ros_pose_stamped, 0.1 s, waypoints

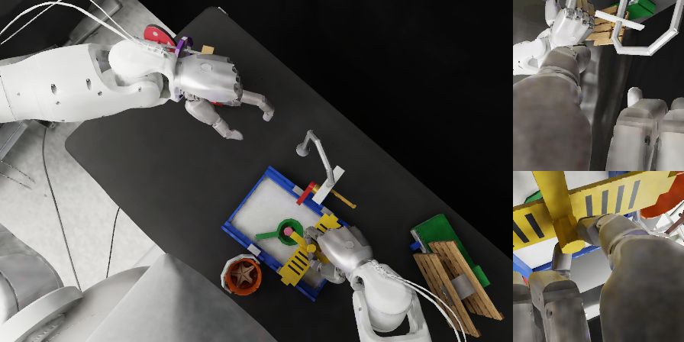R 351 -55 113, -27 26 -93, -71 -71 0, 15, tips -39 -88 192, -37 -110 193, -19 -80 96, 0 -82 92, 20 -87 81. L 427 197 312, 6 -67 -74, 92 -26 31, 50, tips -48 71 199, -46 131 200, -17 78 100, 1 80 93, 21 83 84. Camera 261 25 998, 15 14 -98, 68 -73 0
right_pose: {position: {x: 0.3514, y: -0.0550, z: 0.1125}, orientation: {x: -0.907, y: 0.375, z: 0.176, w: 0.073}}
right_gripper: {position: 0.0146}
right_thumb: {thumb_x: -0.0387, thumb_y: -0.0879, thumb_z: 0.1919}
right_index: {index_x: -0.0367, index_y: -0.1098, index_z: 0.1929}
right_middle: {middle_x: -0.0192, middle_y: -0.0797, middle_z: 0.0963}
right_ring: {ring_x: 0.0002, ring_y: -0.0822, ring_z: 0.0925}
right_little: {little_x: 0.0201, little_y: -0.0874, little_z: 0.0809}
left_pose: {position: {x: 0.4275, y: 0.1971, z: 0.3123}, orientation: {x: 0.773, y: 0.520, z: -0.177, w: 0.317}}
left_gripper: {position: 0.0503}
left_thumb: {thumb_x: -0.0481, thumb_y: 0.0715, thumb_z: 0.1990}
left_index: {index_x: -0.0461, index_y: 0.1308, index_z: 0.1995}
left_middle: {middle_x: -0.0167, middle_y: 0.0784, middle_z: 0.1004}
left_ring: {ring_x: 0.0011, ring_y: 0.0799, ring_z: 0.0928}
left_little: {little_x: 0.0208, little_y: 0.0826, little_z: 0.0844}

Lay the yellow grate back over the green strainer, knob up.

right_pose: {position: {x: 0.3535, y: -0.0423, z: 0.1100}, orientation: {x: -0.912, y: 0.365, z: 0.173, w: 0.070}}
right_gripper: {position: 0.0000}
right_thumb: {thumb_x: -0.0392, thumb_y: -0.0869, thumb_z: 0.1925}
right_index: {index_x: -0.0367, index_y: -0.1097, index_z: 0.1929}
right_little: {little_x: 0.0200, little_y: -0.0875, little_z: 0.0808}
left_pose: {position: {x: 0.4274, y: 0.1969, z: 0.3121}, orientation: {x: 0.773, y: 0.520, z: -0.176, w: 0.317}}
left_gripper: {position: 0.0522}
left_index: {index_x: -0.0458, index_y: 0.1302, index_z: 0.1995}
left_ring: {ring_x: 0.0012, ring_y: 0.0797, ring_z: 0.0929}
